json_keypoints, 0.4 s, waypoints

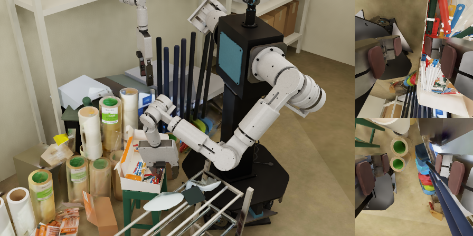R 352 -445 661, -2 0 -100, -2 -100 0, 101. L 424 117 454, -26 -27 -93, 88 -47 -11, 60. Camera 862 1478 1755, -28 -78 -56, -94 34 0
{"right": {"points": [354.0, -444.6, 781.5, 352.9, -384.5, 661.3, 350.3, -505.4, 661.7]}, "left": {"points": [455.7, 149.3, 565.3, 459.2, 98.7, 449.4, 389.0, 135.9, 458.6]}}

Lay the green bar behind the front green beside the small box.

{"right": {"points": [354.0, -444.7, 781.4, 352.8, -384.6, 661.2, 350.2, -505.5, 661.6]}, "left": {"points": [462.0, 148.0, 576.2, 465.5, 99.0, 459.8, 395.5, 135.4, 469.4]}}
